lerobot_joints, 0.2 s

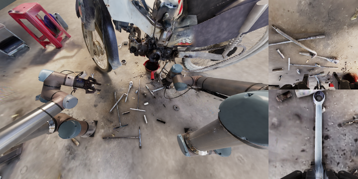R joints 99 -71 120 -139 -89 75, 465 -263 15, -1 0 -100, 91 41 -1, 14. L joints 73 -114 142 -143 -128 54, 325 342 233, 13 -69 -71, 98 19 0, 50. Camera 72 -2 782, 41 8 -91, 8 -100 -6
{"right_j1.pos": 99.2, "right_j2.pos": -71.0, "right_j3.pos": 120.2, "right_j4.pos": -139.0, "right_j5.pos": -89.5, "right_j6.pos": 75.5, "right_grip.pos": 16, "left_j1.pos": 73.1, "left_j2.pos": -114.0, "left_j3.pos": 142.4, "left_j4.pos": -143.1, "left_j5.pos": -128.1, "left_j6.pos": 53.9, "left_grip.pos": 57}

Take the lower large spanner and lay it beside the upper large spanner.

{"right_j1.pos": 99.6, "right_j2.pos": -72.5, "right_j3.pos": 119.4, "right_j4.pos": -136.8, "right_j5.pos": -89.5, "right_j6.pos": 76.7, "right_grip.pos": 0, "left_j1.pos": 73.1, "left_j2.pos": -114.0, "left_j3.pos": 142.4, "left_j4.pos": -143.1, "left_j5.pos": -128.1, "left_j6.pos": 53.9, "left_grip.pos": 58}
